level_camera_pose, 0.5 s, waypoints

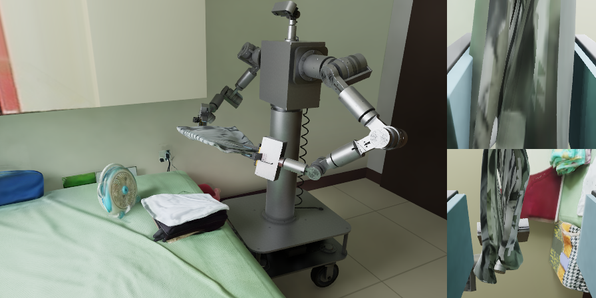R -101 465 1634, 8 2 -100, -18 98 1, 41. L 93 456 1233, -82 -10 57, 20 -97 12, 27. Camera 923, 0 34 94, 100 0 0
R475616658508502400482598501041 L523614558418490557520403512027

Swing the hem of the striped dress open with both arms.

R475616656513502401489599501040 L524613558420494560513401508000
